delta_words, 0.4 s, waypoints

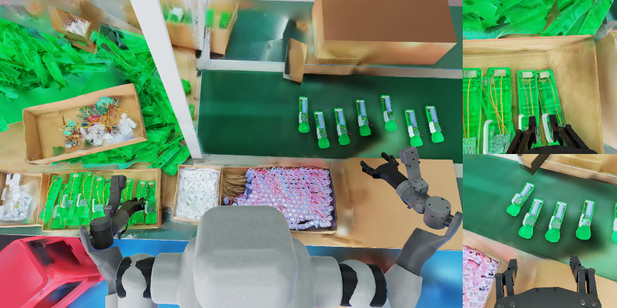R 474 999 287, -30 57 76, 93 0 37, 72. L -339 1128 172, 12 85 51, 99 -15 1, 19. Camera 1210, 0 96 29, 100 0 0

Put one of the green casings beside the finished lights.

L right 13 down 15 near 1 tipnear 2 ccw 3 tipright 2 close 7
